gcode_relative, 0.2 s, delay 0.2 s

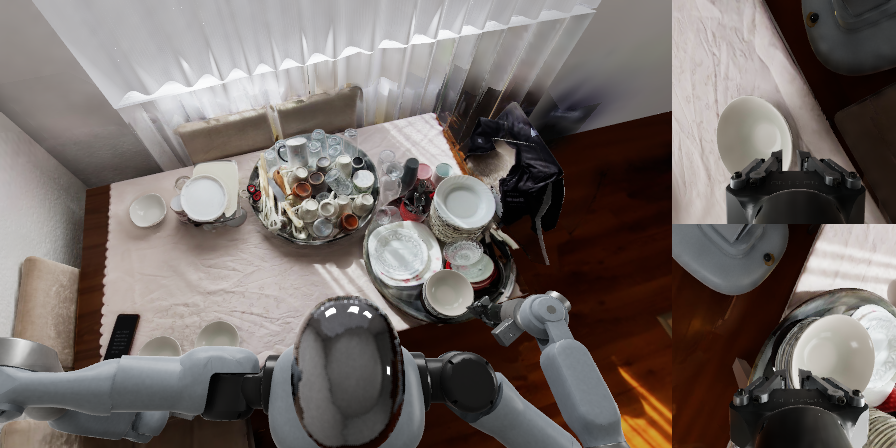R 215 -383 171, 29 23 -93, 73 57 37, 16. L 79 433 63, 45 -11 -89, -86 23 -46, 19. Camera -45 6 1266, 46 1 -89, -1 -100 -2

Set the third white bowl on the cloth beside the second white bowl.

T1 G91 G1 X-0.2 Y-0.4 Z-0.8 A-0.2 B0.0 C0.0 S0.0
T2 G91 G1 X-5.1 Y0.9 Z13.5 A0.0 B0.0 C0.0 S23.0
